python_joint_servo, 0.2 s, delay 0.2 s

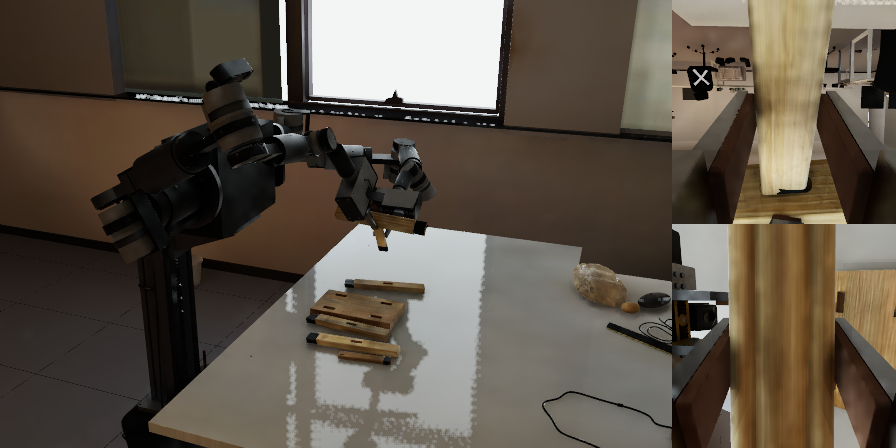R joints 28 81 -8 -103 -83 -50 -78, 452 -25 295, 25 53 -81, 1 -84 -54, 35. L joints 5 63 3 -95 42 -26 57, 454 23 244, 0 -94 -34, 100 0 0, 25. Camera 948 -1676 910, -32 88 -34, 94 34 0
right.servo_j([0.491, 1.413, -0.141, -1.802, -1.440, -0.866, -1.353])
right.gripper.move(0.035)
left.servo_j([0.079, 1.101, 0.058, -1.659, 0.731, -0.453, 0.996])
left.gripper.move(0.025)

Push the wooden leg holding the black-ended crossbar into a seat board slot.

right.servo_j([0.490, 1.416, -0.144, -1.801, -1.447, -0.863, -1.349])
right.gripper.move(0.000)
left.servo_j([0.079, 1.101, 0.059, -1.658, 0.732, -0.453, 0.997])
left.gripper.move(0.000)
